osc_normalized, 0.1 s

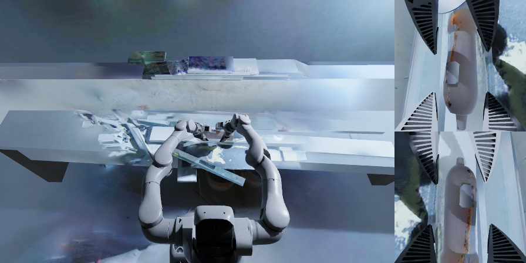R 735 -104 86, 31 24 -92, 95 -6 30, 103. L 739 1 85, 37 -39 -84, -90 6 -42, 90. Camera -145 35 1451, 55 2 -83, 1 -100 -2

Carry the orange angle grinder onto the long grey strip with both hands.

[0.000, 0.000, 0.000, 0.000, 0.000, 0.000, -0.74, 0.000, 0.000, 0.000, 0.000, 0.000, 0.000, -0.52]
